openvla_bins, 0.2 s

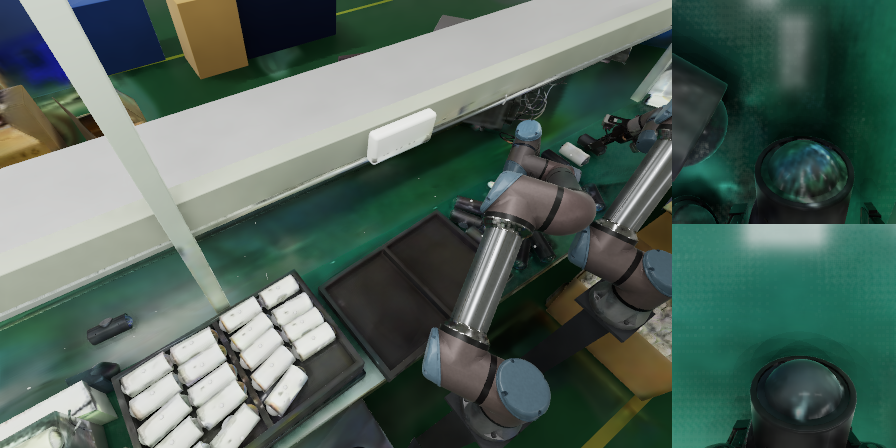R 1089 -335 1530, -28 16 95, -85 41 -32, 54. L 770 -214 1436, 45 30 84, -52 -67 52, 71. Camera 1030, 0 -61 -79

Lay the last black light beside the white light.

128 128 128 129 128 128 224 128 128 128 128 128 128 206
